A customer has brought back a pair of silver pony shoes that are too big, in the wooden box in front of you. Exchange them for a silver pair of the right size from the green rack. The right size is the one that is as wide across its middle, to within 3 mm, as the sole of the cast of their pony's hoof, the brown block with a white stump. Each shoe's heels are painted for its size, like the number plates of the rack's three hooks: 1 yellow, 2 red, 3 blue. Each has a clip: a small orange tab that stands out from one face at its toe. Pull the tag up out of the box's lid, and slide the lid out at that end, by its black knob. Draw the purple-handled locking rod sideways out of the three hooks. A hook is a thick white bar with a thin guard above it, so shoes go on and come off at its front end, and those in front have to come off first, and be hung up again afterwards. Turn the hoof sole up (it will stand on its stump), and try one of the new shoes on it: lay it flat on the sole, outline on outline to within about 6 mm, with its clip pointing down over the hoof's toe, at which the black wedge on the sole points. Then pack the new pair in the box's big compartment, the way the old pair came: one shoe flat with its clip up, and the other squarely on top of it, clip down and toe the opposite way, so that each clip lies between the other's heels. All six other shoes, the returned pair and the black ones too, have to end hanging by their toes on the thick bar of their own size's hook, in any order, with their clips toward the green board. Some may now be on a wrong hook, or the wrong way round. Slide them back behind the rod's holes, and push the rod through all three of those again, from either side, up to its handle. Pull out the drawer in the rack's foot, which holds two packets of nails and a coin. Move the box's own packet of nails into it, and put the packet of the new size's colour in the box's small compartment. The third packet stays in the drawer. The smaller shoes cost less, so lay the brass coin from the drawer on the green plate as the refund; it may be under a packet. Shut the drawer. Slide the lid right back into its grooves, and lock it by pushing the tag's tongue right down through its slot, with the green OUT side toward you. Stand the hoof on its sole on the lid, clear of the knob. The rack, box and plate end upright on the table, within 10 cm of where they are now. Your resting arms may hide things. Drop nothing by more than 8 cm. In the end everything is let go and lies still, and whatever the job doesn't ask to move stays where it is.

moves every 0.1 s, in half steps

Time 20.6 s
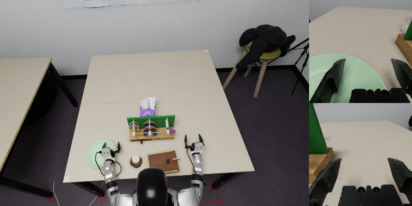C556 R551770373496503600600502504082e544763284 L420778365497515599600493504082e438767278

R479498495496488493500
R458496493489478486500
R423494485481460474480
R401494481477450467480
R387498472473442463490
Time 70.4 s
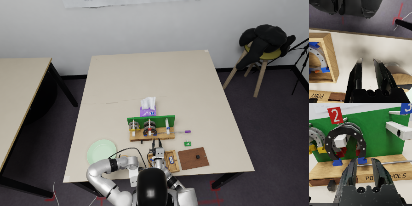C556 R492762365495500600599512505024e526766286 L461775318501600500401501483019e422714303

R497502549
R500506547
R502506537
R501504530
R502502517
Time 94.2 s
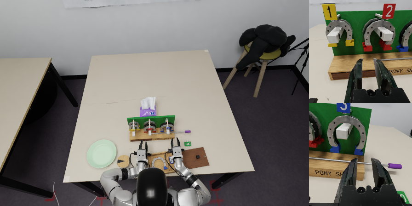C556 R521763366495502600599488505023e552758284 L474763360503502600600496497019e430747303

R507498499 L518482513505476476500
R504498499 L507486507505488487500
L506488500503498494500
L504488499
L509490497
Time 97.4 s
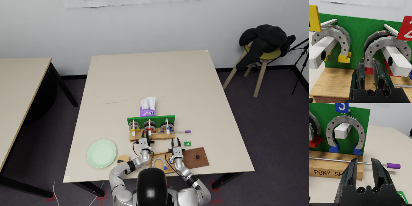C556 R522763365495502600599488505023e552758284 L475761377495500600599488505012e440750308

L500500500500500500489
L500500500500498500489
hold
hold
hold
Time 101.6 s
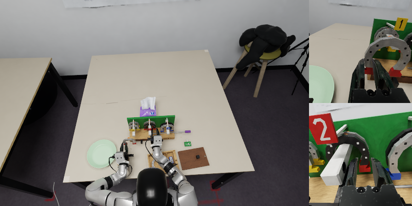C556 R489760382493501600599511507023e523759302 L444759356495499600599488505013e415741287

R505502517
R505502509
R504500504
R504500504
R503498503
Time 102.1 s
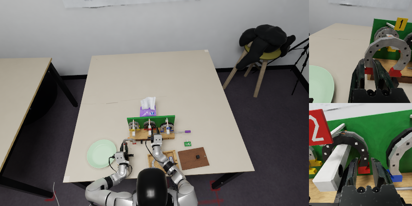C556 R490761383494501600599511506023e523758303 L444759356495499600599488505013e415741287

R503496503
R501498501500500503477
R501496501500500503477
R501498501501500501488
R500498500501500501488
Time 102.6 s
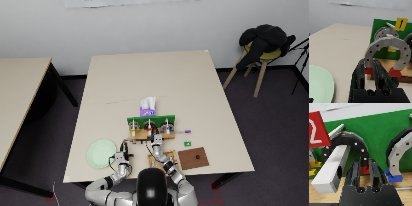C556 R490761384494502600599513506013e523758303 L444759356495499600599488505013e415741287

R500498500500500500488
hold
hold
hold
hold
R502498482 L500498500493510510490
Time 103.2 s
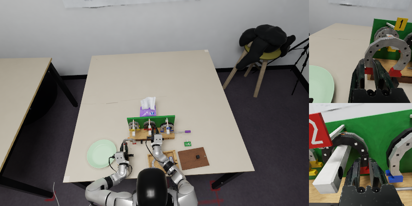C556 R490760383494502600599513506013e523758303 L444759356496500600599489504012e415739286

R502496465 L501496499485520519490
R501496441 L503496494474534531490
R499496429 L507504490464542535490
R498494422 L506508486457546539490
R498494419 L507516482451546538490
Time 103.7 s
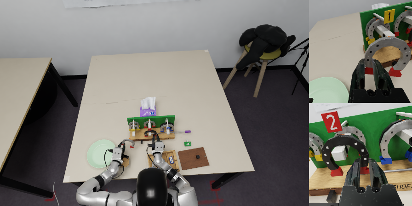C556 R491760370494503600599514506013e529763295 L443757355520523595596514476012e411724282

R497492425 L503518480448546541490
R499492432 L500516480448544541490
R498494458 L493516479448542541490
R498498480 L485518476448540544490
R500502494 L481518474449540546490
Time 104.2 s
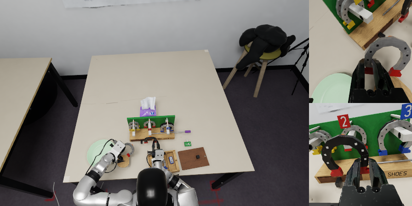C556 R491759360493501600599514507013e532765288 L444758350537564567573525436012e412716281

R502504496 L481520474451538547490
R502504496 L477520475452536548490
R502504496 L477520475454534550490
R500504497 L477522475454532550490
L477526473454532550490
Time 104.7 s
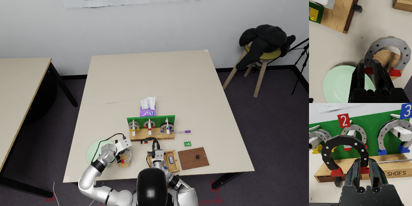C556 R491759360493501600599513507013e532765288 L443762344525593528539516409013e415716292

L481530477456530547490
L485532478461528546490
L490526484471520536490
L490518490480512525490
L492508497490504512490
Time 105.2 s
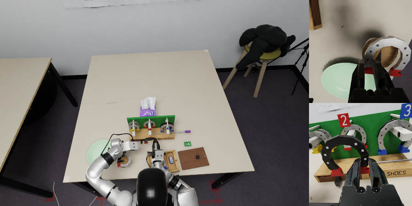C556 R491759360493501600599513506013e532765288 L442768339502600501518500402013e421716302

L496500504497500506490
L498494507
L500494508
L500494508
L500494508
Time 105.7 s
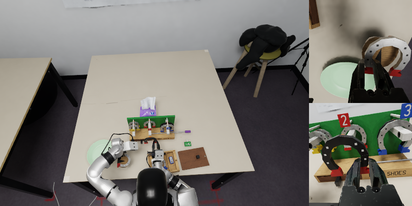C556 R491759360493501600599513506013e532765288 L442768340501600500518499402012e421716303

L500496506
hold
hold
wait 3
L497514500500502503490
L496530501
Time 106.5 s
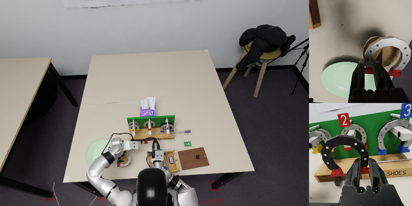C556 R491759360493502600599513506013e532765288 L442769340500600500518500402012e421716303

L494534500
L494528500
L493516501
L492510500
L493506498
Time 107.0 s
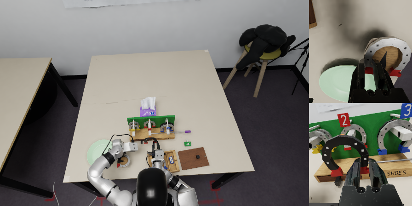C556 R491759360493502600599513506013e532765288 L441773340500600500517500401012e421718303

L494504497
L496504498
L496504498
L496502498
L499502499
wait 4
R530500502 L500500500500500500514
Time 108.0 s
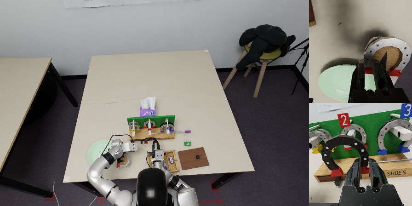C556 R491760360493502600599512506013e533765287 L440773340500600500517500401013e421718303

R556498504503500500490 L500500500500500500511
R590496508 L500476500500500500508
R606492510 L501450499
R616490508 L511452509513492488500
R614486507501500507490 L521470519525484477500
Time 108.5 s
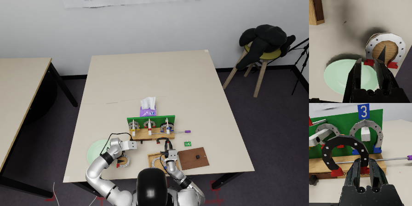C556 R512762360493502600599510506013e546762282 L440767341502600505520505402022e420716301

R590484505501500507490 L539484532539474460500
R569484506503500506490 L549486542546470453500
R538486505 L556488544554468449500
R521490505 L560484548556468449500
R511494503 L563482545558466448500
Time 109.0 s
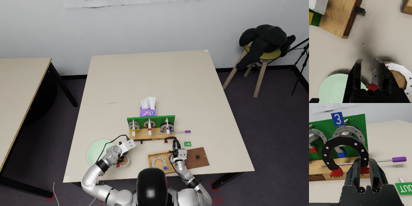C556 R522760361492502600599513507013e553759279 L449769348527586542549525416022e415723294

R511496503 L565476545558466448500
R511496503 L563474540558464448500
R511496503 L560470537559464449500
R507498502 L559470532558464448500
R504498502 L556470530558462448500
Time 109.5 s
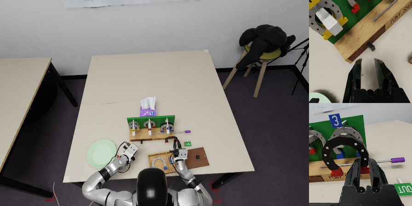C556 R523760361493501600599513507013e553759279 L461769355535549579580528447022e415735289

L552470525556458449500
L545470521556456452500
L538472516552456453500
L534474515551454454500
L531474515545458457500e595586498
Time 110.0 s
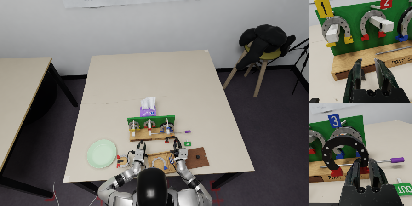C556 R523760361493501600599513507013e553759279 L473765359513505599599506486022e428756290

L527478513541460458500e600570498
L514480512530470471500
L508484509523480481500
L504490502513492490500
L509490497506498494500
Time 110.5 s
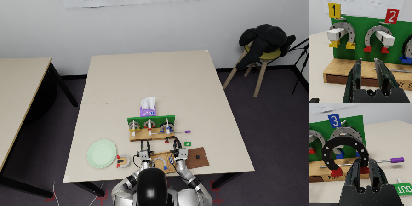C556 R523760361493501600599513507013e553759279 L475763362493487599599489506022e442765290

L507490496
L510492496
L511492495503504497500
L511494495
L510494496
